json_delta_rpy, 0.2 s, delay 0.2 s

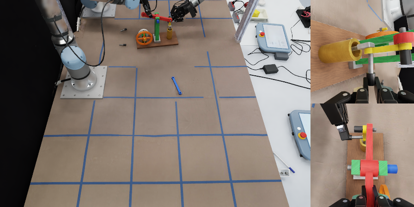R 406 -9 208, 32 6 -94, 13 -99 -2, 12. L 532 65 112, -81 -35 -47, -51 2 86, 13. Camera 426 -1138 1018, 0 51 -86, 100 -1 0

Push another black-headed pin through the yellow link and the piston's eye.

{"right": {"grip": 0.00}, "left": {"position": {"x": 1.2, "y": -0.3, "z": -0.2}, "grip": 0.00}}
